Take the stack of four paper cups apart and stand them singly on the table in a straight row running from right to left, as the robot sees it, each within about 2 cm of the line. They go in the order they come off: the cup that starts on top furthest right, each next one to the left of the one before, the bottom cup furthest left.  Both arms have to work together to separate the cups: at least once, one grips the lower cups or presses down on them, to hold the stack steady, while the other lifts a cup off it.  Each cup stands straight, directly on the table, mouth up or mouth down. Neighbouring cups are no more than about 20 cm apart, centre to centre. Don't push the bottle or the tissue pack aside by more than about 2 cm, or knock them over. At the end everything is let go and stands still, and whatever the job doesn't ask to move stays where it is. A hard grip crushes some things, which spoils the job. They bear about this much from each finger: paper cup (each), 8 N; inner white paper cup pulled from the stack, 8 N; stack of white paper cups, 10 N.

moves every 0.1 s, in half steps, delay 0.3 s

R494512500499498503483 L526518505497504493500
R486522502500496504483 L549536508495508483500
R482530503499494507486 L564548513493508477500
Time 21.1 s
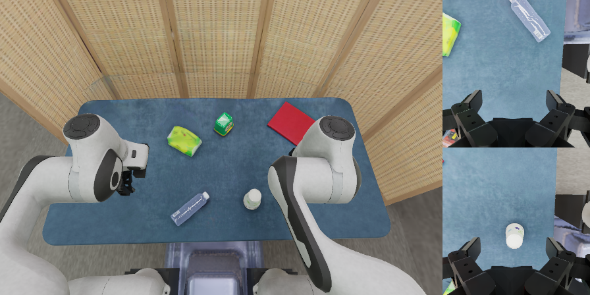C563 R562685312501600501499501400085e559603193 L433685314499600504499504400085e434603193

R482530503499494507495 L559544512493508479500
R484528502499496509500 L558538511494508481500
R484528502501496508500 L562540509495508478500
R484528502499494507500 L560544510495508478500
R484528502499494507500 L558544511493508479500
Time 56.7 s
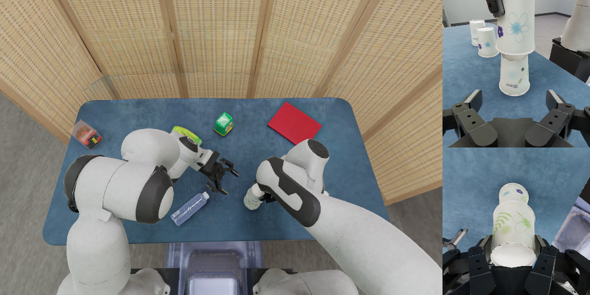C563 R541722313467594491524499403054e566595220 L519741325579542455450500413085e451619284

hold
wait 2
R530500500
R561500501
R578502500
R572502501
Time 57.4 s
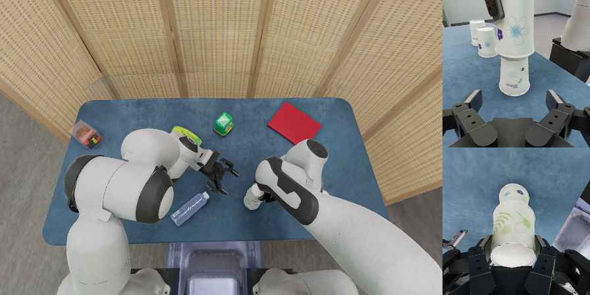C563 R542722314466594492524500403054e565595221 L519741325579542455450500413085e451619284

R565502501
R570502502
R549530499
R526560500
R512576502
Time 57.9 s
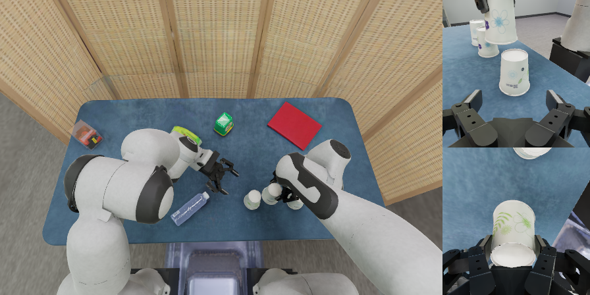C563 R560722314466594492524500403054e566595224 L519741325579542455450500413085e451619284

R509562505
R503544503
R499536503
R499534503
R501528502
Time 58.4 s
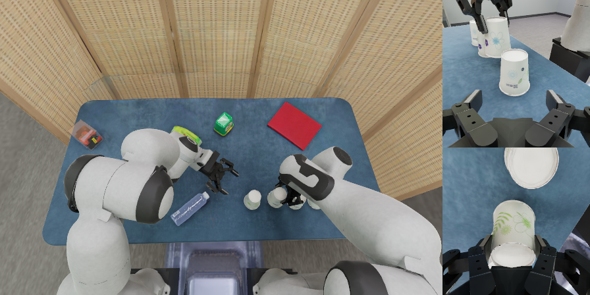C563 R564736314466594491524500403054e565595235 L519741325579542455450500413085e451619284

R501520502
R503516501
R503514501
R502514504
R501516502
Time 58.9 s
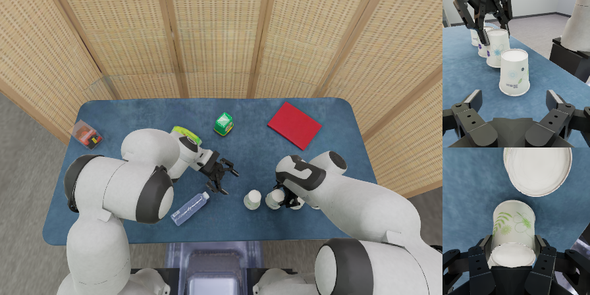C563 R564742313466594491524500403054e564596243 L519741325579542455450500413085e451619284

R501514502
R503508501
R501504502
R501504502500498500514
R503504501500498500514
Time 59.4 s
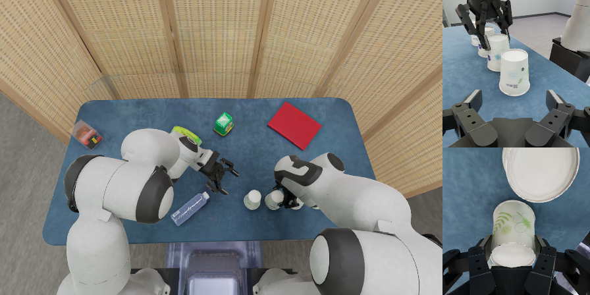C563 R564745313466594491524500403054e563596246 L519741325579542455450500413085e451619284

R503504501500500500511
hold
hold
hold
hold
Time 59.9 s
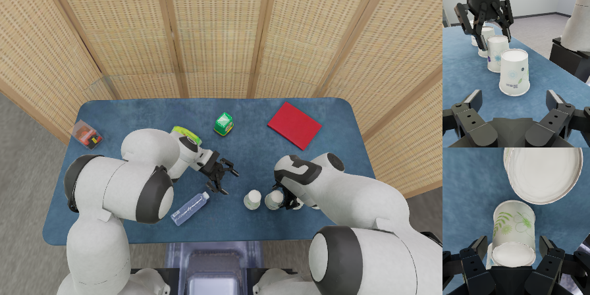C563 R564745314466594491525500403068e564596245 L519741325579542455450500413085e451619284

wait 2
R500462500
R500424500
R499396498
R501400493
R501452493
R501486497
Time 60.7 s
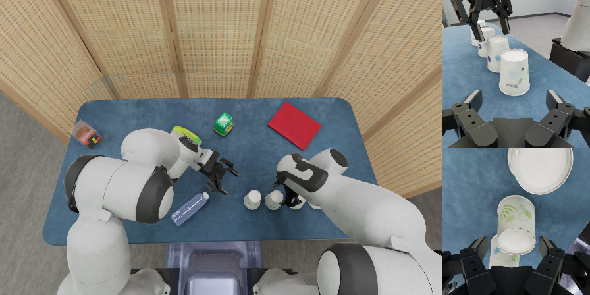C563 R564733315466594492525501403068e565595237 L519741325579542455450500413085e451619284

R503508497
R502504499
hold
hold
hold
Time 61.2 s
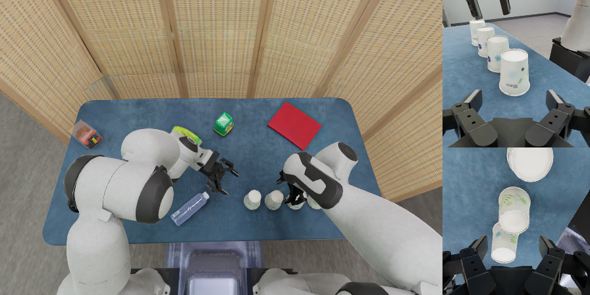C563 R564727314466594491525500403068e567595227 L519741325579542455450500413085e451619284

hold
hold
hold
hold
hold
hold
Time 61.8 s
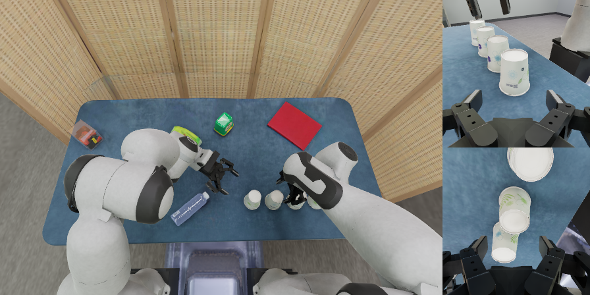C563 R564727314466594491525500403068e567595227 L519741325579542455450500413085e451619284

hold
hold
hold
hold
hold
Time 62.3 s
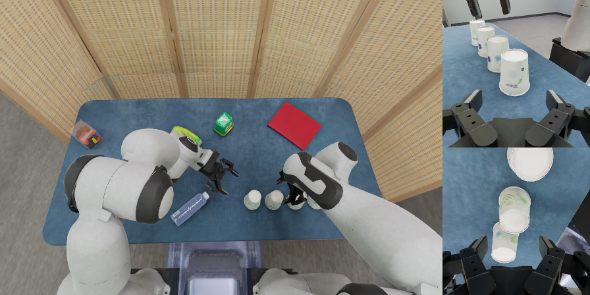C563 R564727314466594491525500403068e567595227 L519741325579542455450500413085e451619284

hold
hold
hold
hold
hold
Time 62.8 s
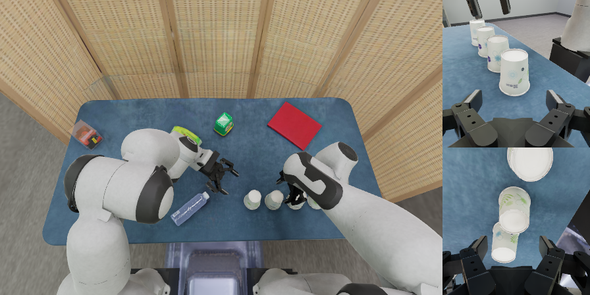C563 R564727314466594491525500403068e567595227 L519741325579542455450500413085e451619284

done
